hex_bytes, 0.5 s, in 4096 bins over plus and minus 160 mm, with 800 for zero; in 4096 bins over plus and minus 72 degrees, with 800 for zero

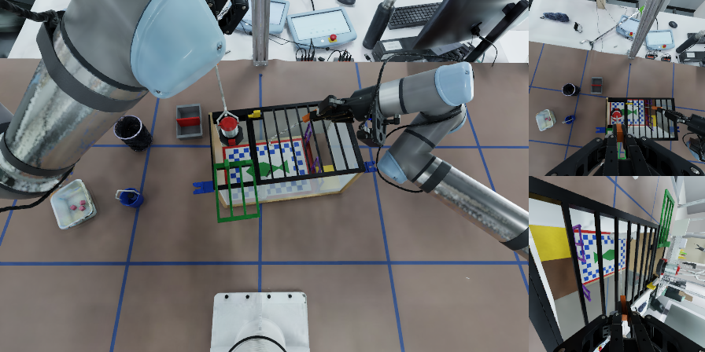R 147 567 389, -71 67 22, -70 -71 -10, 12. L -86 313 355, -3 99 13, 99 1 14, 12. Camera 796, 1 94 35, 100 -1 0

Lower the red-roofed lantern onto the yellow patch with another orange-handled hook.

8037FE802800800800FFF745809C577F981A7FFFFF
